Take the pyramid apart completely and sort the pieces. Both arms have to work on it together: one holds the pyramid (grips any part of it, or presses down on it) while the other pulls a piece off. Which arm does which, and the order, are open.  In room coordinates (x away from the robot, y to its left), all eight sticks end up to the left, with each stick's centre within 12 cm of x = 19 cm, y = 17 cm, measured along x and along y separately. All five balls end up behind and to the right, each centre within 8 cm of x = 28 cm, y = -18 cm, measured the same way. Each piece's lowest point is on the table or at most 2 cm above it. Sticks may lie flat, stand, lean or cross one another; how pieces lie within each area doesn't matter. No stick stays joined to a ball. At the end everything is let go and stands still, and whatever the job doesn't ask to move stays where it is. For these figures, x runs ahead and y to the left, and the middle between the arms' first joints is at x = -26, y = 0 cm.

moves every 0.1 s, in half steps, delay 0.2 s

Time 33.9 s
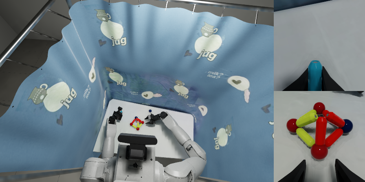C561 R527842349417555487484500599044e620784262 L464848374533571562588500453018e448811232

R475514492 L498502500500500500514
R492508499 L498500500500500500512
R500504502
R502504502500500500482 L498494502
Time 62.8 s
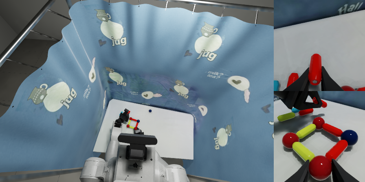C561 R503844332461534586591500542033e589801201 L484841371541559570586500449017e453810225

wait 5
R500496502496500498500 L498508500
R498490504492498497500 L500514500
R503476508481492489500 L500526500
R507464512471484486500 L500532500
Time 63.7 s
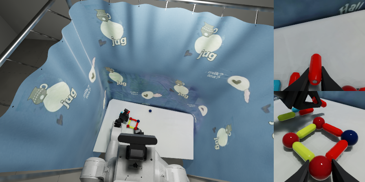C561 R503844332461536585591500542033e590801202 L483841371541559570586500449017e452810225

R518456521475474486500 L500526500e478500502
R526460526483470487500 L502516500e474502502
R534476524491464489500 L500506500500500500515
R536486522497462492500 L496500502500498500515
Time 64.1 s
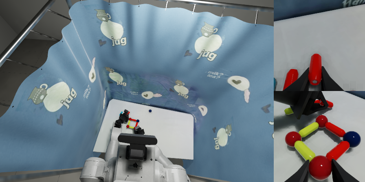C561 R503839332454554570584501554033e595800209 L483847371541559570586500450017e451810225

R540494521500460494500 L500498502500498500512
R540498525502460496500 L504498502e484500503
R536500526502460498500 L504496500e480500501
R536500528502462498500 L504492498
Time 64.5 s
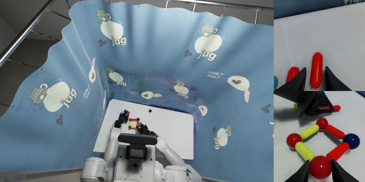C561 R508836335438558553566501575033e611795223 L482847371540559570587500451030e449810225

R534498532502462498500 L495474492500502500500
R532498534504462498500 L499454484
R529494536504464498500 L516446467496508496507
R525494536504466498500 L531454452492512495507
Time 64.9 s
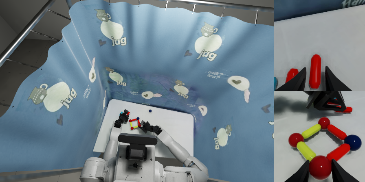C561 R513837338425558532541502591033e621789236 L482844371541559570587500450030e447810225

R518496531504476498500 L529474454492512495500
R514496529502482500500 L533486452492512495500
R512496521502480500500 L542492443488516495500
R511502517500478500500 L548494435486518495500
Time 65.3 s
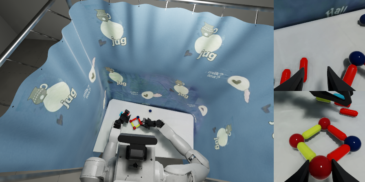C561 R516836342420558517521501598033e624785247 L487834364548560564582495444036e444810222

R510496521502486500500 L537492451492512495500
R505496520502490500500 L531500454492512497500
R501498514502490500500 L538508445488514497500
R501496512500488500500 L544512441486516497500e493496482
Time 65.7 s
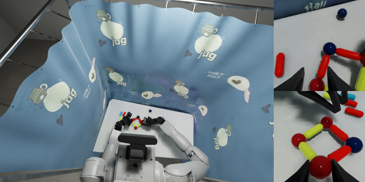C561 R518837344419558506508501600033e624784253 L495833355556562555576488436036e441809219

R501496510500492500500 L537508451490514497500e501496484
R501496510 L527508462492510499500
R500498506 L524506468494508498500
L522506470494506498500
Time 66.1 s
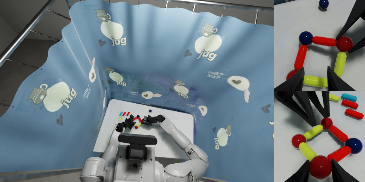C561 R519837346419558501502501600033e623783257 L501834345562565544569482430036e439809217

L518506475494506498500
L513506479496504500500
L511506481498504500500e507498491
L511504481496504500500e513498489
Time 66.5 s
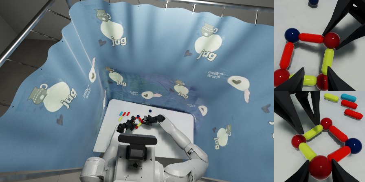C561 R519836346419558501502501600033e623783257 L505835341564566539566478428036e439808216

L511504485
L513502489
L511502487498502498500
L509502487
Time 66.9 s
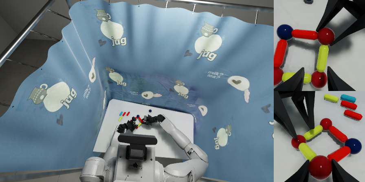C561 R519836346419558501502500600033e623783257 L506836339565567537564478427036e440808215

L507502489
L504502494
L504502494
L504502496
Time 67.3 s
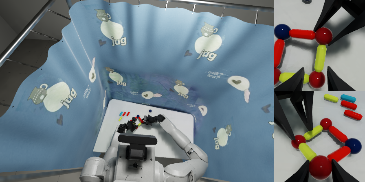C561 R519836346419558501502500600033e623783257 L507836338565567536564477427036e441808215

L502502496
L500500498
hold
hold
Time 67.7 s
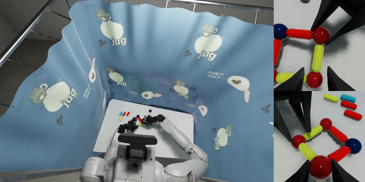C561 R519836346419558501502500600033e623783257 L508836337566567535564476426036e440808215

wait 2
L506506502506508504505
L512512503515514507505
L523526510515514509500
L528538522509508507500
L526530526504504504500e530508522
L523516520e537506513
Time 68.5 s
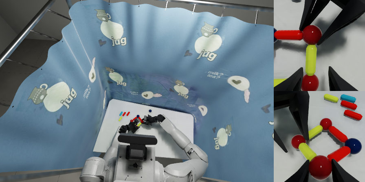C561 R519836346419558501502500600033e623783257 L511840336566567534558483421040e438808215

L517506509
L506500506
L500498506502500500469
L498498504502500500469
